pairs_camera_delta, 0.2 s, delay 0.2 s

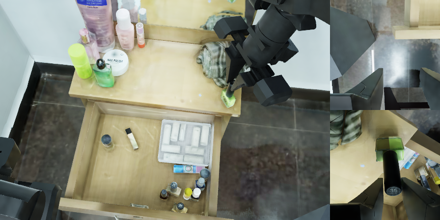R 133 -55 690, -31 53 79, 41 82 -39, 13. L -248 150 576, 1 30 95, 99 13 -5, 32. Camera 684, 0 -43 -90

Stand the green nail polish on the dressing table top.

R: position x=+0 y=+3 z=+6 rotation rx=+0.3 ry=+0.0 rz=+0.2 grip=-7 | L: position x=+0 y=+0 z=+0 rotation rx=+0.0 ry=+0.0 rz=+0.1 grip=+1
